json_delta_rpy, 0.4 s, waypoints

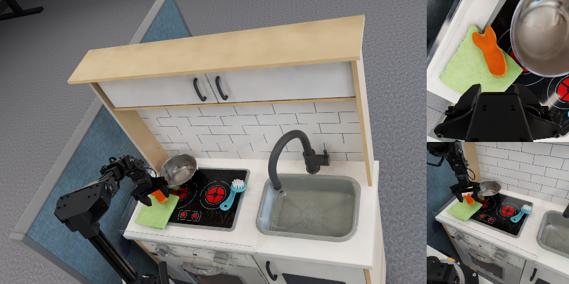R 267 148 67, 5 -2 -100, 61 -79 4, 44. Camera -162 -514 886, 54 48 -70, 34 -88 -34

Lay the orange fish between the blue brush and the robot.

{"arm": {"position": {"x": 2.5, "y": 4.7, "z": -6.1}, "rotation": {"roll": 0.5, "pitch": -0.8, "yaw": 0.7}, "grip": 0.82}}
